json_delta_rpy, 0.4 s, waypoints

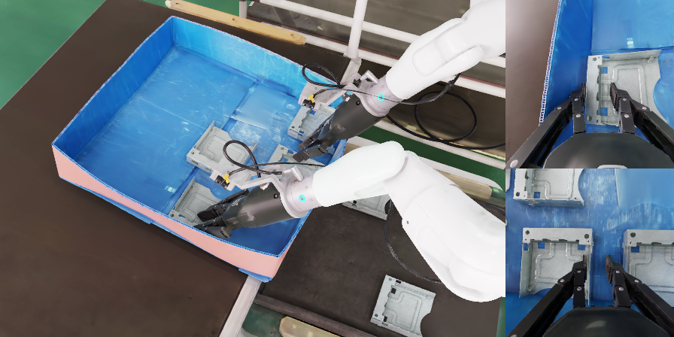R 647 -84 273, 55 6 -83, 0 -100 -7, 28. L 768 180 284, 76 14 -64, 2 -98 -19, 39. Camera 431 698 1239, 24 -57 -79, -92 -39 0

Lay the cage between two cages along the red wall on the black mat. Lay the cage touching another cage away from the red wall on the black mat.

{"right": {"position": {"x": 2.3, "y": 0.2, "z": -3.4}, "rotation": {"roll": -0.1, "pitch": 0.0, "yaw": -0.1}, "grip": 0.00}, "left": {"position": {"x": 2.8, "y": -0.4, "z": -4.0}, "rotation": {"roll": 0.3, "pitch": 0.1, "yaw": 0.3}, "grip": 0.00}}
